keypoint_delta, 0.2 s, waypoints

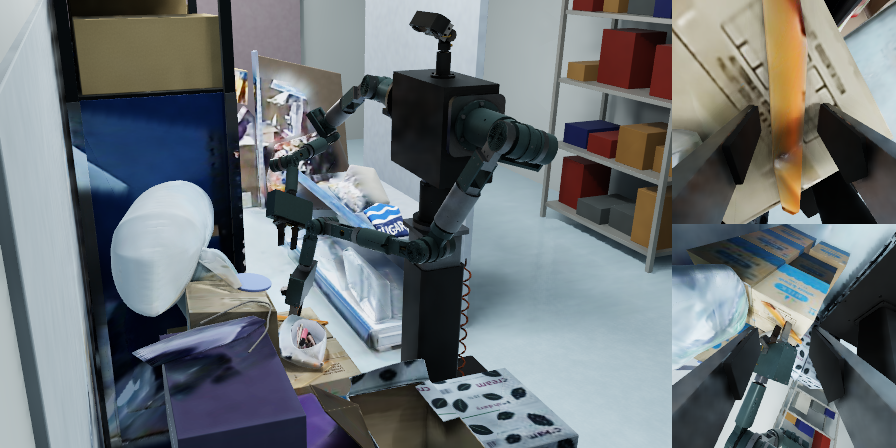R -150 812 2047, -4 76 -65, 74 46 49, 40. L -121 959 1854, -20 98 5, 22 0 97, 45. Camera 977, 0 34 94, 100 0 0

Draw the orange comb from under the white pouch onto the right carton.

R498500502503503503496499498 L504480499498500496500500504
